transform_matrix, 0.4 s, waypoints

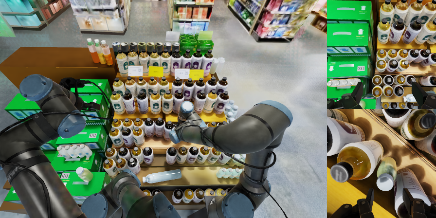R 554 -128 309, 21 -1 -98, -62 77 -14, 55. L 377 371 705, 47 -1 -88, 2 -100 3, 88. Camera -76 28 1259, 64 -2 -77, -1 -100 2
right matrix: -0.757 -0.620 0.209 0.554 -0.635 0.773 -0.007 -0.128 -0.157 -0.138 -0.978 0.309; gripper: 0.055
left matrix: 0.880 0.022 0.474 0.377 0.033 -0.999 -0.014 0.371 0.473 0.028 -0.880 0.705; gripper: 0.088

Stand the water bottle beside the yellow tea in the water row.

right matrix: -0.765 -0.615 0.192 0.566 -0.629 0.777 -0.018 -0.130 -0.138 -0.135 -0.981 0.249; gripper: 0.056
